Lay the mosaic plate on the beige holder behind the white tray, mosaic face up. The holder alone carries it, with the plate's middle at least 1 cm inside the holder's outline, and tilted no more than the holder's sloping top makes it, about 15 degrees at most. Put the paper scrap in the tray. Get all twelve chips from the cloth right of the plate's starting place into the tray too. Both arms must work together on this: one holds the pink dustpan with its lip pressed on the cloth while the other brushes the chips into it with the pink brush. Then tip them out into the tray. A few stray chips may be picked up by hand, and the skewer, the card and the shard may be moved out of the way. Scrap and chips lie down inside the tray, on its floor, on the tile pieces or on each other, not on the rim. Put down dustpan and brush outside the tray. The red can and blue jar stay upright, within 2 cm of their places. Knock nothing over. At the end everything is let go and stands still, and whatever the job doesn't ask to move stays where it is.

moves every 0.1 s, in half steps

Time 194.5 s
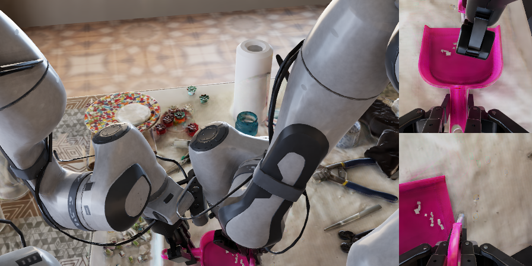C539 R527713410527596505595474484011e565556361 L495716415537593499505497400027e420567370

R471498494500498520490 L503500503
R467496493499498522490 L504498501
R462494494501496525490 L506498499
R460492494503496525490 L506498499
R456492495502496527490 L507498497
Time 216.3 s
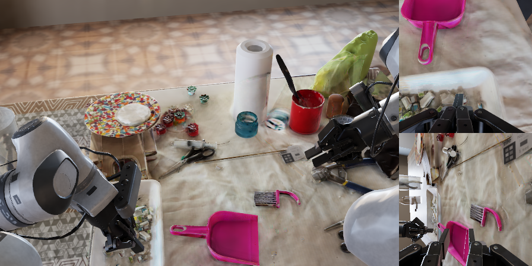C539 R561691463420560499559580507030e592562386 L468715417547588495495497400000e390572359

L506522518
L504520517
L504518517506498499500
L505516515506498501500
L505514515506500501500
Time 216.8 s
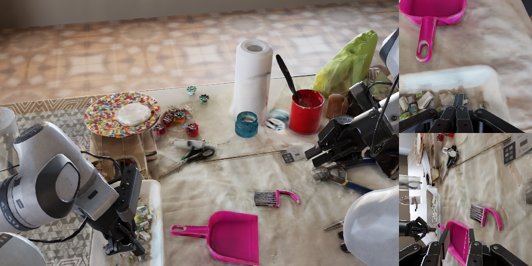C539 R561691463420560499559580507030e592562386 L468718418547588495495497400000e390573362

L503512515
L499508516
L493506515
L489506514
L485506513
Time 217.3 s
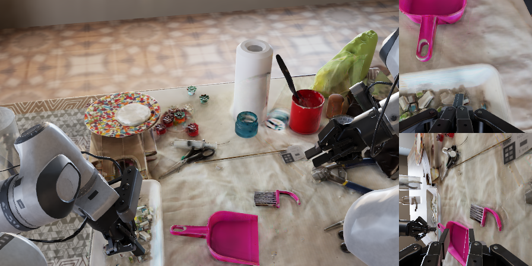C539 R561691463420560499559580507030e592562386 L468718418547588495494497400000e391574363

L481506512
L479504512
L479504512
L479504510
L480504508
